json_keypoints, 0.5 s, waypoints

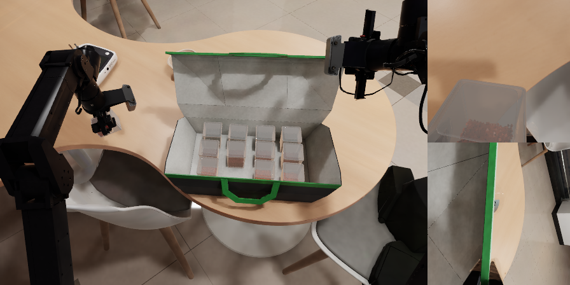R 533 -253 271, 68 44 -59, 67 -5 74, 5. L 511 340 78, 15 4 -99, -91 -39 -15, 50. Camera 0 -1 704, 57 4 -82, 2 -100 -4
{"right": {"points": [451.6, -306.3, 340.8, 524.8, -252.5, 261.4, 541.4, -253.7, 279.8]}, "left": {"points": [492.9, 335.5, 196.2, 478.8, 326.6, 72.3, 542.4, 353.9, 82.9]}}

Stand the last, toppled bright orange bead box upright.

{"right": {"points": [451.6, -306.3, 340.8, 526.4, -252.6, 263.2, 539.8, -253.6, 278.0]}, "left": {"points": [409.9, 368.6, 234.5, 436.3, 322.6, 123.4, 472.4, 364.0, 128.6]}}
